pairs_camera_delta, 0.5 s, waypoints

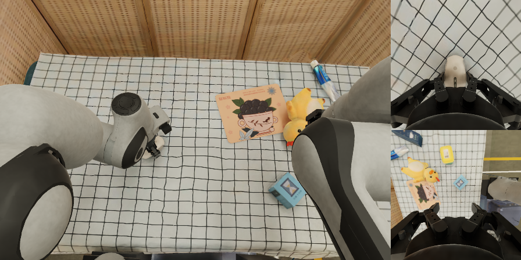R 256 56 583, -1 38 93, -5 92 -38, 85. L -160 60 897, 0 37 93, 61 74 -30, 54. Camera 880, 0 -37 -93

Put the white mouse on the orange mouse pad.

L: position x=+2 y=-11 z=-19 rotation rx=-0.3 ry=-0.5 rz=-0.6 grip=-40
